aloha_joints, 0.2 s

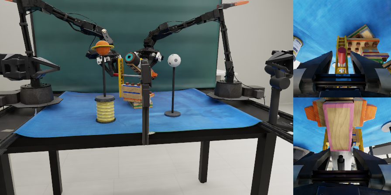R joints -25 13 3 34 70 89, 87 -31 182, -43 33 -84, -59 -81 -2, 43. L joints 17 -4 26 -15 59 -122, 62 120 160, -15 -24 -96, 83 -56 1, 33. Camera -979 107 274, 96 -14 -22, -15 -99 0
[0.302, -0.073, 0.449, -0.255, 1.025, -2.125, 0.59, -0.442, 0.230, 0.060, 0.593, 1.216, 1.560, 0.76]

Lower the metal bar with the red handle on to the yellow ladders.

[0.312, -0.097, 0.427, -0.250, 1.074, -2.129, 0.60, -0.442, 0.230, 0.060, 0.593, 1.216, 1.560, 0.54]
